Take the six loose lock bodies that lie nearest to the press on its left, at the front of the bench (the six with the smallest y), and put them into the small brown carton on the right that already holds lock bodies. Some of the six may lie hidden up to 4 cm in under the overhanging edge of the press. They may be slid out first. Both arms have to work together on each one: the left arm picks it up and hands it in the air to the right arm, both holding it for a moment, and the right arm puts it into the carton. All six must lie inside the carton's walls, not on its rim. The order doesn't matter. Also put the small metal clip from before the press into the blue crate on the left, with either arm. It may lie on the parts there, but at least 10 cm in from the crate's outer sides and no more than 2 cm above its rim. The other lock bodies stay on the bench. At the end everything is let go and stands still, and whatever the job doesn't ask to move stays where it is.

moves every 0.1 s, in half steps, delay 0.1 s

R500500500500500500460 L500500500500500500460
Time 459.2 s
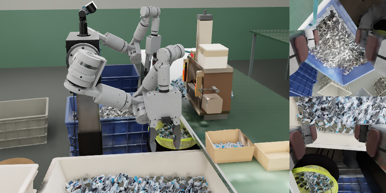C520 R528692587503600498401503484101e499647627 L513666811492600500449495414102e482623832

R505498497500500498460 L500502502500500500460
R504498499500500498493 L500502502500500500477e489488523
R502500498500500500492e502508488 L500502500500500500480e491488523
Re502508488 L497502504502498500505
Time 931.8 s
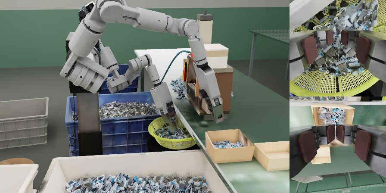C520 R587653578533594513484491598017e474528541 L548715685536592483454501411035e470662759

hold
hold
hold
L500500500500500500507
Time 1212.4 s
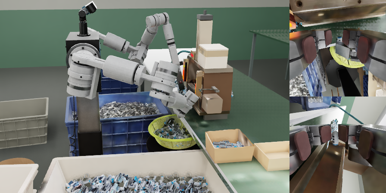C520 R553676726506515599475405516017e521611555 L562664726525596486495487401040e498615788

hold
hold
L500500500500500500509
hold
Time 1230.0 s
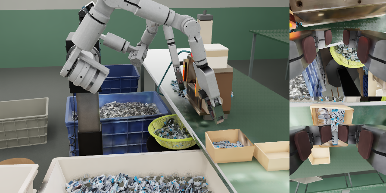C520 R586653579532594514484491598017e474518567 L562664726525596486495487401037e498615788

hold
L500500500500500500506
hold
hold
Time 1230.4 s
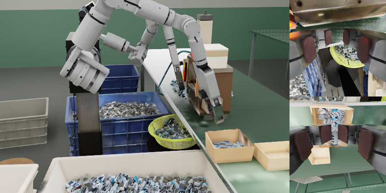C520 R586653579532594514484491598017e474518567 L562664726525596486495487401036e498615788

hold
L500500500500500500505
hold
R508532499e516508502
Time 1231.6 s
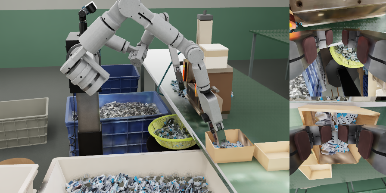C520 R590680577532594514484491598017e489527567 L562664726525596486495487401033e498615788

L500500500500500500507
hold
hold
L500500500500500500505
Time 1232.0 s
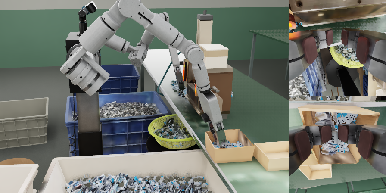C520 R590680577532594514484491598017e489527567 L562664726525596486495487401033e498615788

L500500500500500500506
hold
hold
hold
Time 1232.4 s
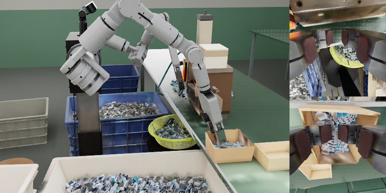C520 R590680577532594514484491598017e489527567 L562664726525596486495487401034e498615788

L500500500500500500505
hold
hold
R500500500500500500520
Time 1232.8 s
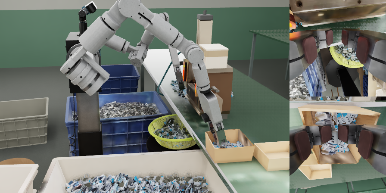C520 R590680577532594514484491598017e489527567 L562664726525596486495487401034e498615788

R500500500500500500520 L500500500500500500506
R498488502500500500505
R496476501
R498472500
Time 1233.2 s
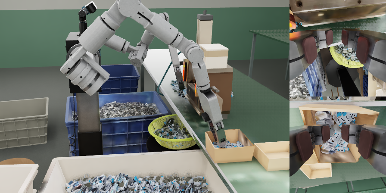C520 R590678577532594514484491598034e488526567 L562664726525596486495487401034e498615788

R498474498 L500500500500500500505
R498476500500500498517
R496474499500500498518
R494472499500500500505 L500500500500500500505
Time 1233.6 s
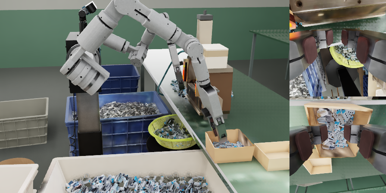C520 R591672576533593514484491598051e485524567 L562664726525596486495487401034e498615788

R494472499 L500500500500500500505
R496470499
R498476500
R498476502 L500500500500500500506
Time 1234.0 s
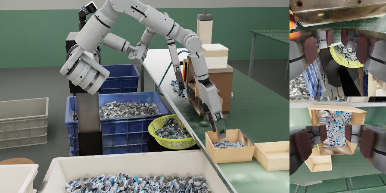C520 R588667576532594514484491598052e482522566 L562664726525596486495487401035e498615788

R495474505
R497472506
R497470506
R497478504 L500500500500500500507
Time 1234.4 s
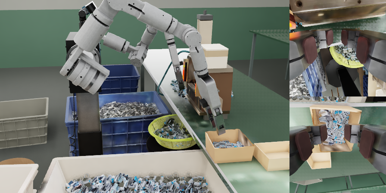C520 R587662577532594514484491598051e479520567 L562664726525596486495487401036e498615788

R497478504
R495474505
R497472506
R497472506 L500500500500500500506
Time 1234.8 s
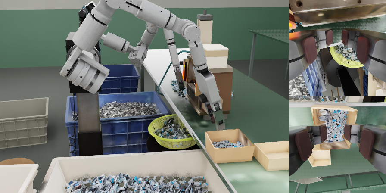C520 R587657577532594514484491598052e476519567 L562664726525596486495487401036e498615788

R497478504
R500490502
L500500500500500500507
hold
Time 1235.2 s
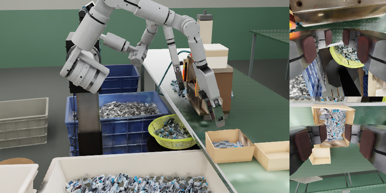C520 R586653578532594513484491598052e474518568 L562664726525596486495487401039e498615788

hold
hold
L500500500500500500507
hold
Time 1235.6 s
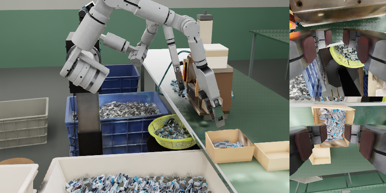C520 R586653578533594513484491598051e474518568 L562664726525596486495487401040e498615788

hold
hold
L500500500500500498507
hold
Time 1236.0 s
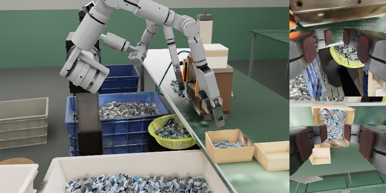C520 R586653578532594513484491598052e474518568 L562664726525596486495487401040e498615788

hold
hold
L500500500500500500508
hold
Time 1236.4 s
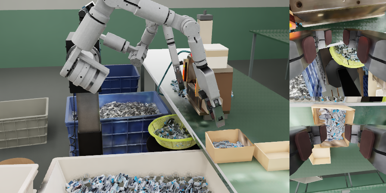C520 R586653578532594513484491598053e474518568 L562664726525596486495487401040e498615788

hold
hold
L500500500500500500507
hold
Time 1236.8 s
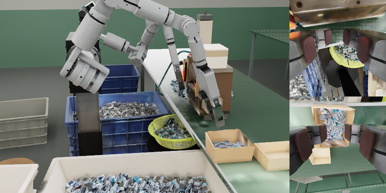C520 R586653578532594513484491598052e474518568 L562664726525596486495487401039e498615788

hold
L500500500500500500507
hold
hold
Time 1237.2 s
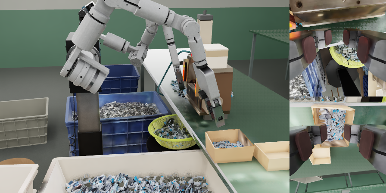C520 R586653578532594513484491598052e474518568 L562664726525596486495487401038e498615788

hold
L500500500498500500507
hold
hold
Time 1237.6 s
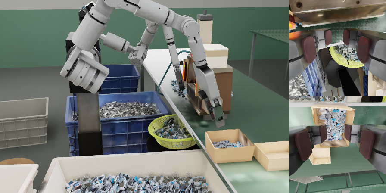C520 R586653578532594513484491598053e474518568 L562664726526596486495487401039e498615788

hold
L500500500500500500507
hold
hold
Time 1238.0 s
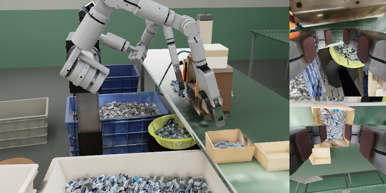C520 R586653578532594513484491598052e474518568 L562664726526596486495487401039e498615788

hold
L500500500500500500507
hold
hold
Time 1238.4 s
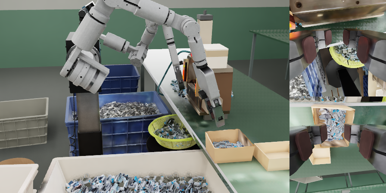C520 R586653578532594513484491598051e474518568 L562664726526596486495487401036e498615788

hold
L500500500500500500506
hold
hold
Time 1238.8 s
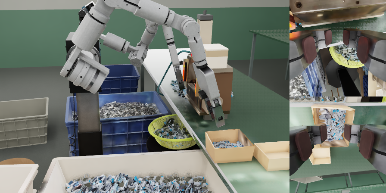C520 R586653578532594513484491598052e474518568 L562664726526596486494487401036e498615788

hold
L500500500500500500505
hold
hold
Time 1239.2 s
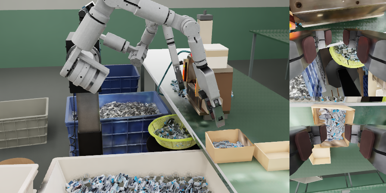C520 R586653578532594513484491598053e474518568 L562664726526596486494487401037e498615788

hold
L500500500500500500508
hold
hold
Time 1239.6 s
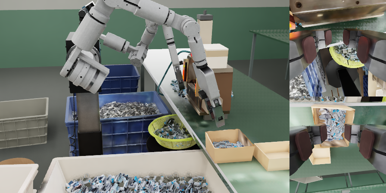C520 R586653578532594513484491598052e474518568 L562664726526596486494487401038e498615788

hold
L500500500500500500508
hold
hold
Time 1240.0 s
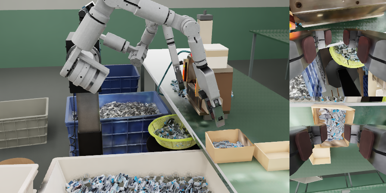C520 R586653578533594513484491598052e474518568 L562664726526596486494487401040e498615788

hold
hold
hold
hold
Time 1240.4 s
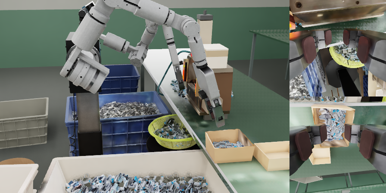C520 R586653578533594513484491598053e474518568 L562664726526596486494487401040e498615788

hold
hold
L500498500500500500508
hold
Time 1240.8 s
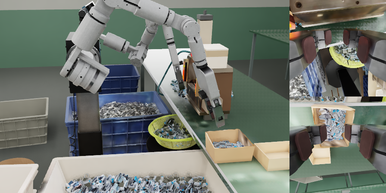C520 R586653578533594513484491598052e474518568 L562664726526596486494487401040e498615788

hold
hold
L497504493500504500505e498504498
L494514475496510501500e497520493
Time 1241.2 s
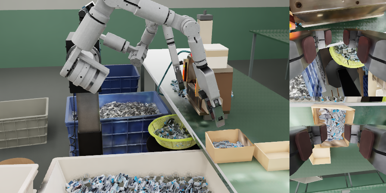C520 R586653578533594513484491598051e474518568 L562664726526596486494487401040e497616788

L487528452490520501500e492542489
L480538430484530500505e484562484
L472544417480534499506e477578480
L469544407476536497500e469588475
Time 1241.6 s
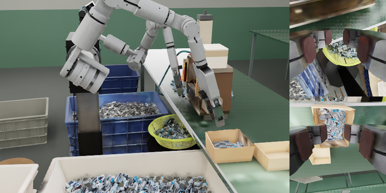C520 R586653578533594513484491598052e474518568 L559670715522594474477479405039e495625786

L465544404473538494500e462594472
L465538406469536491507e452598469
L470532417469532489500e446594468
L472528427471528488500e440588465
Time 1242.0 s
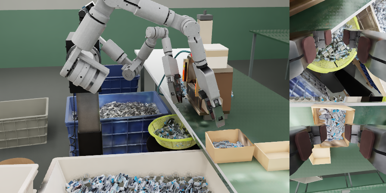C520 R586653578533594513484491598053e474518568 L552678695517585449450463422039e486645780

L478524442474522486500e438578467
L483522451474516484505e436572468
L487518466480512485500e441560473
L491516478483508489500e451544475
